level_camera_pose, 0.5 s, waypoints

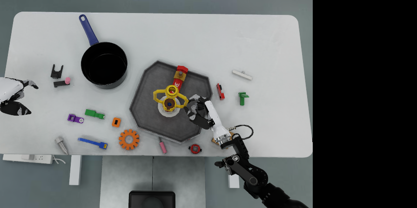R 98 914 225, -91 -29 30, 30 3 95, 10, tips -54 122 195, -56 171 188, -64 128 153, -84 130 144, -104 131 134. L -392 847 226, 64 76 -12, 19 0 98, 68, tips 39 109 194, 39 197 189, 56 131 159, 76 134 150, 96 137 141. Camera 993, 0 97 24, 100 0 0
R525729306409471530530503595010t500500500i500500500m500500500r500500500l500500500 L402712306564576488519500598068t500500500i500500500m500500500r500500500l500500500

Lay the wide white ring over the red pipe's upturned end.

R525730306409472530530504595000i500499500 L402712306564576488519500598071
